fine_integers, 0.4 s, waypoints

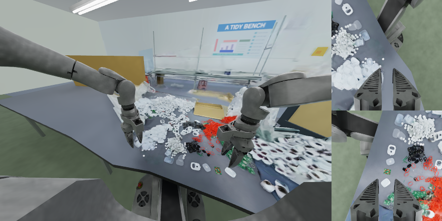R 60 -288 111, 0 0 -100, 100 1 0, 58. L 155 201 111, 0 0 -100, -68 73 0, 42. Base. Camera -238 28 561, 87 0 -50, 1 -100 1
6012,-28812,11076,-22058,-22317,-23,5766,15458,20111,11132,11557,-29198,65,4192,0,0,0

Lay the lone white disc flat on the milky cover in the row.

done
